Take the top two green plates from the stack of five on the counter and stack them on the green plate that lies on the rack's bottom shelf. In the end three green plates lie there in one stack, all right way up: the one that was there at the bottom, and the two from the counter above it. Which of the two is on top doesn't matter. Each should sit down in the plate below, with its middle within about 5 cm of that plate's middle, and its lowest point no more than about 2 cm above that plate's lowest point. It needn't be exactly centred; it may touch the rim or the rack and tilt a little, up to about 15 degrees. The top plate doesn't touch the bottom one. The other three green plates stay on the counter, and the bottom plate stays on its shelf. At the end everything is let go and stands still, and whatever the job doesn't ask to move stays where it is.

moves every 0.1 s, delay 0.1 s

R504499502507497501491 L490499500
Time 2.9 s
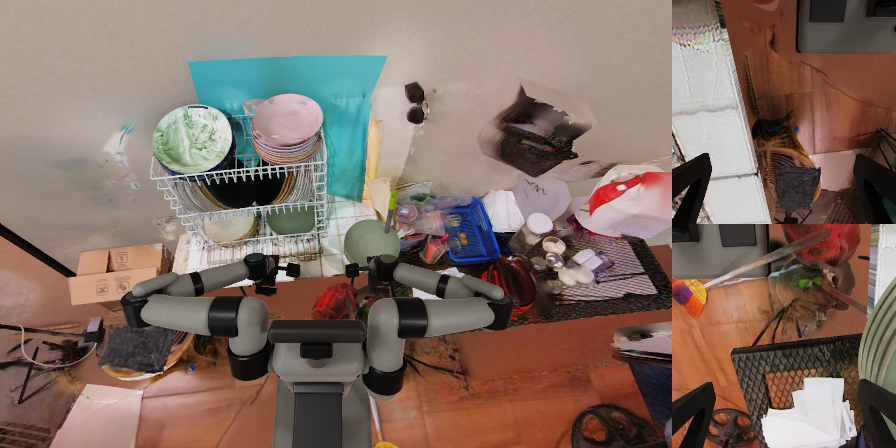C558 R539785371499600497501503600089e594696319 L448786371501600496499496400089e393696320

R507499502512494503491 L477501499
R511498501515493503483 L465500499
R512501498514494503490 L461499498
R512501499514494504483e498478475 L457500498e500476478
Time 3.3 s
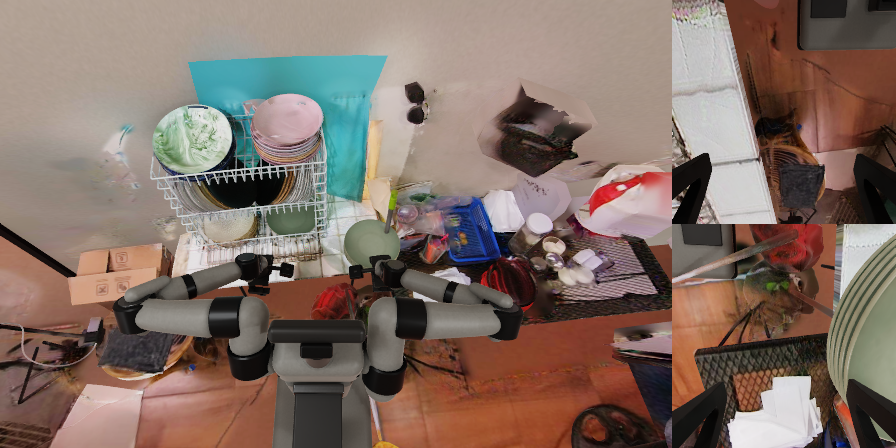C558 R542783375495598517492483598072e595692312 L441785371502600496497496400089e392693316

R512501499514494504490e496478477 L458500498e502478480
R515497506516494503483 L459497501
R516495511517494502490 L460495503
R515501503515494502489 L459498499
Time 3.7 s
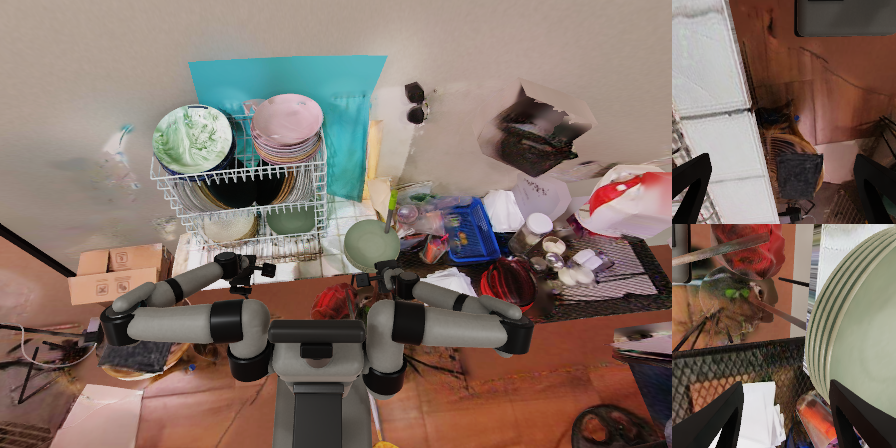C558 R545782376486592537483460590050e595685303 L426785371501600495497495400089e392685308

R516505500514494503500 L459499497
R516506499514494503494 L464499497
R517506499514494503500 L468499497
R515506499514494503500 L481500497
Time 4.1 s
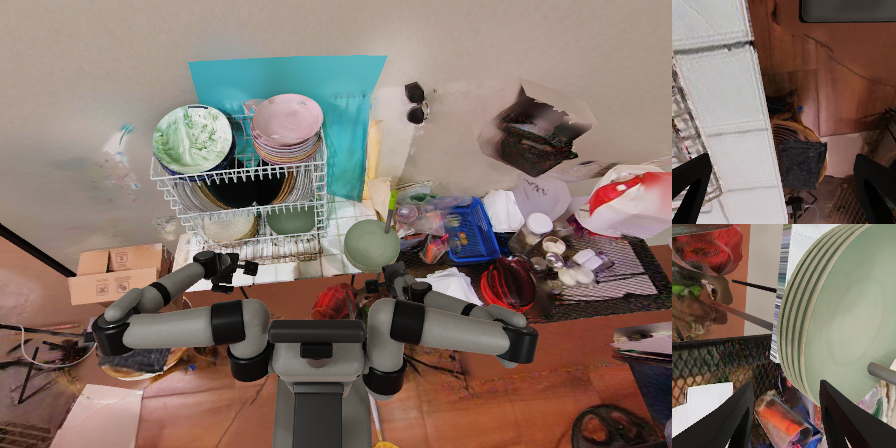C558 R550781379476578558475437574039e595683299 L411784372501600497498497400089e392682303

R515506500514494503500 L491501496
R512507503512495503493 L498503495
R509508505508496502493 L499502496
R505507506505497502500 L499502496
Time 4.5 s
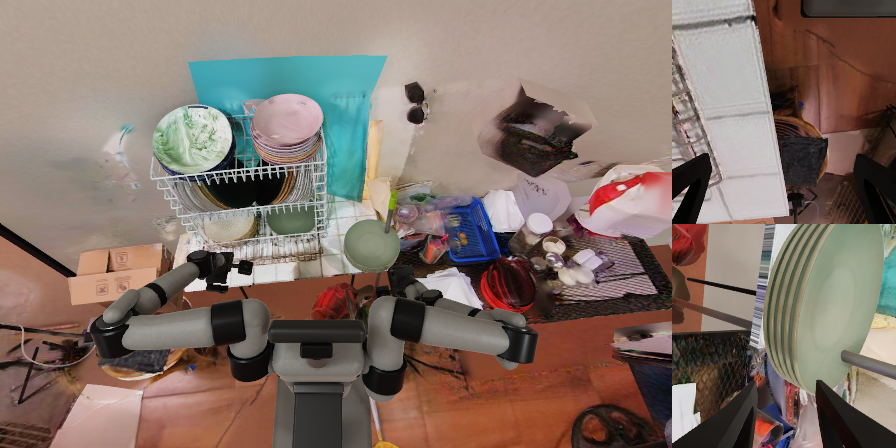C558 R556783381469566569473425560032e595685299 L409784372500600497498497400089e392681302

R498504507503498501500 L499502496
R497504506 L499502497
R496504504 L498501498
R498504504 L499501498
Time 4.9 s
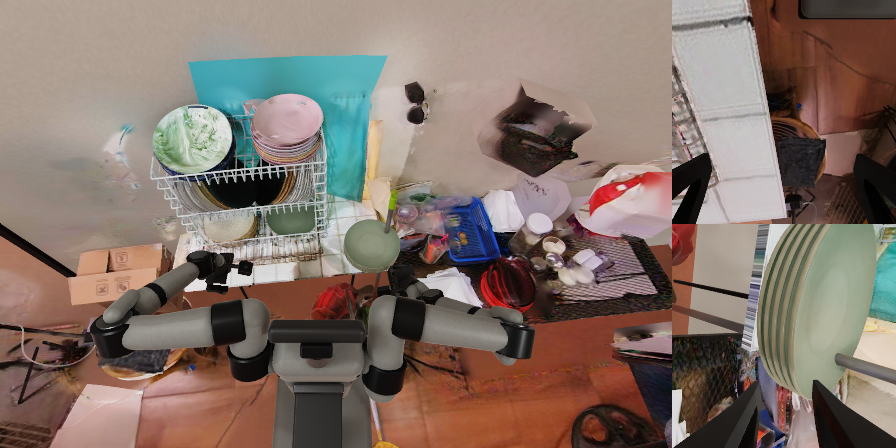C558 R555783383466563570472422556032e595687301 L409784372501600496499496400089e392681302

R500505504
R500505504
R500505503
R500505502
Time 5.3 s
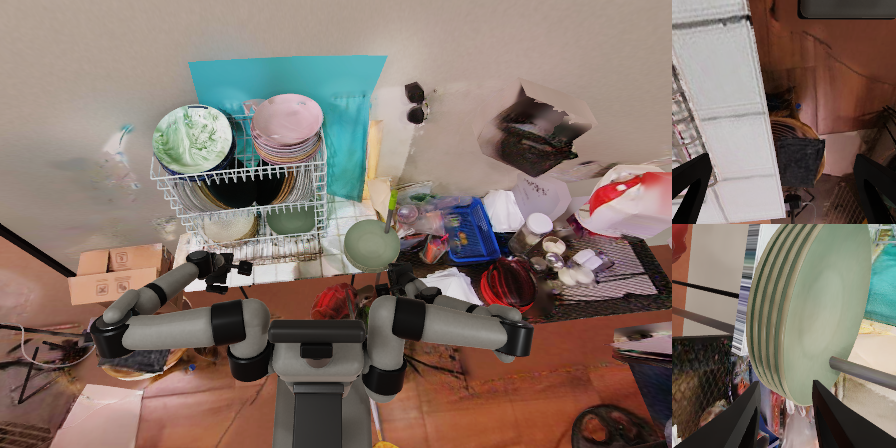C558 R554783385466562570472422555032e596688302 L409784371501600496499496400089e392681302

R501504501
R502504499
R502504498
R502504498
R502504499
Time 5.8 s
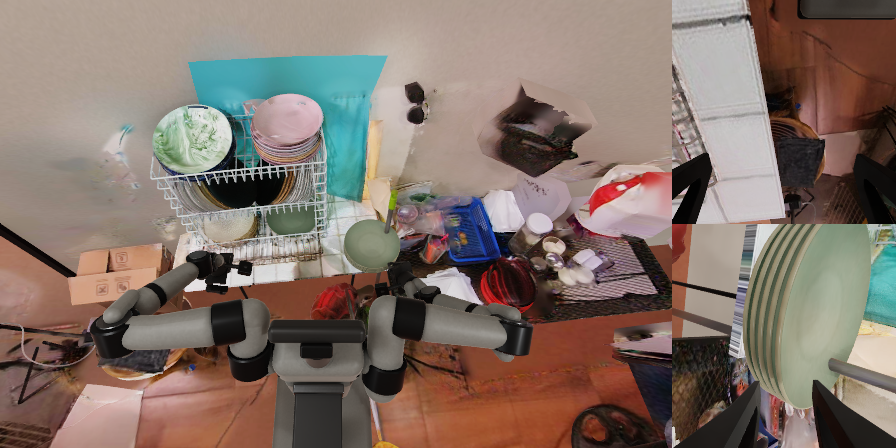C558 R553783386466562570472422556032e596688303 L409784371501600496499496400089e392681302

R501504499
R501502499
hold
hold
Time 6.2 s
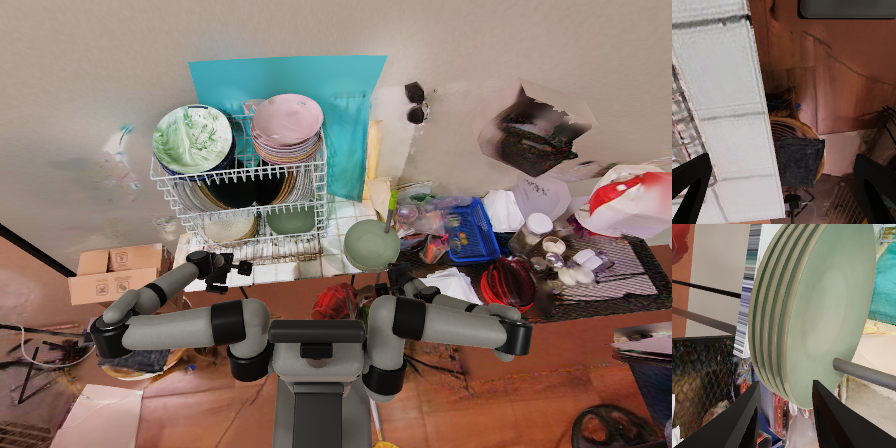C558 R554784386466563570472422557032e596689303 L409784371501600496499496400089e392681302

hold
R496505504
R491508508
R490507507
R490503507
R494502509
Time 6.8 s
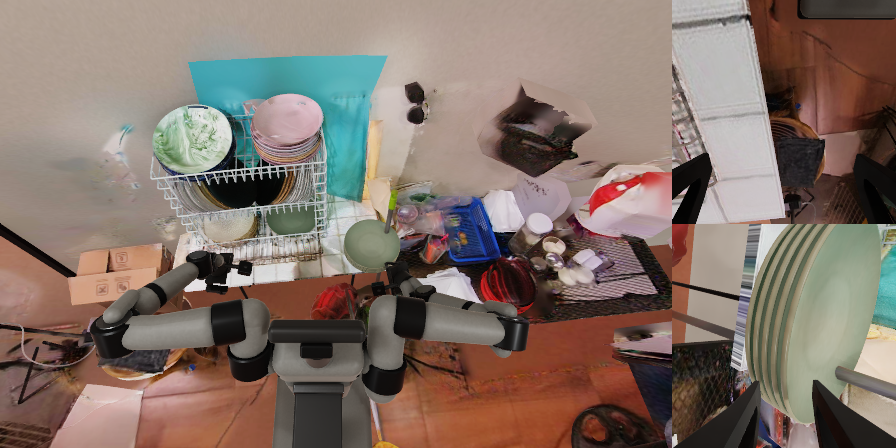C558 R551786388467563570472423557032e596692306 L409784371501600496499496400089e392681302

R493501509
R494502507
R496502505
R497501506
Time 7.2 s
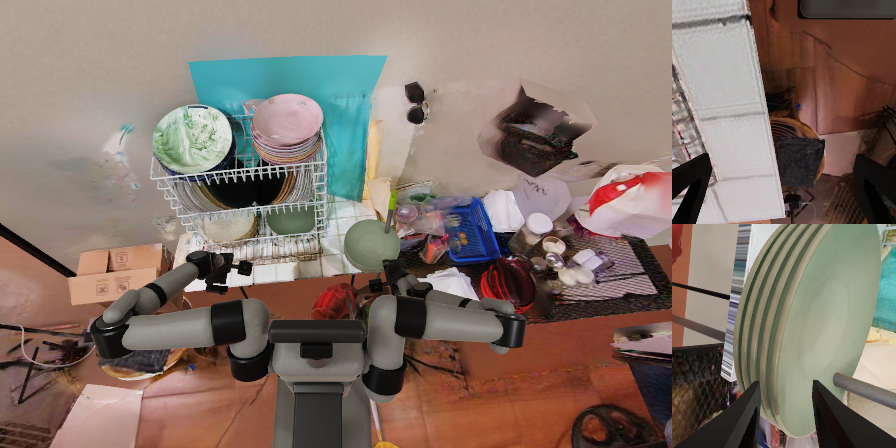C558 R549787391467563570472423557032e596693308 L409784371501600496499496400089e392681302

R497500506
R497500506
R496500505
R497499504
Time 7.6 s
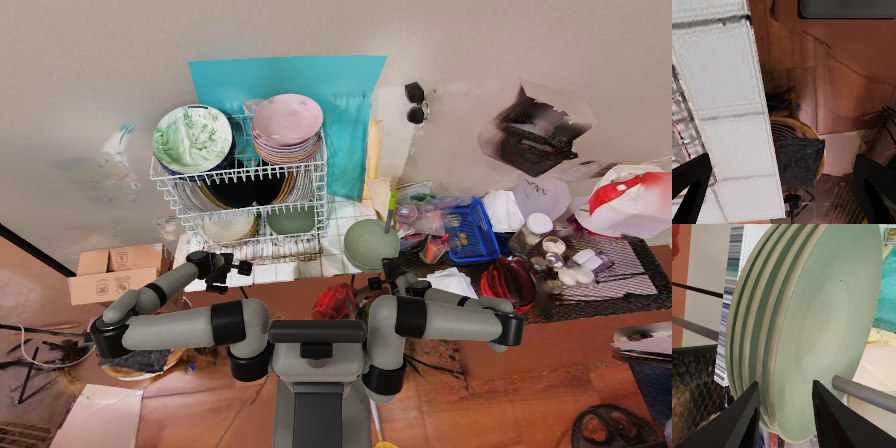C558 R549787393467563570472423557032e596694309 L409784371501600496499496400089e392681302

R498499502
R499499501
R499499501
R499499501
R498499501
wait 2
